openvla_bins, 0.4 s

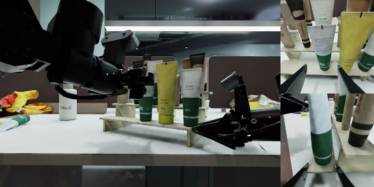R 135 76 354, -82 16 55, 56 1 83, 49. L -16 -5 380, 50 21 84, 86 1 -51, 51. Camera 116, 0 -100 0

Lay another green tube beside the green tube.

128 128 128 128 128 128 121 128 128 128 128 128 128 147
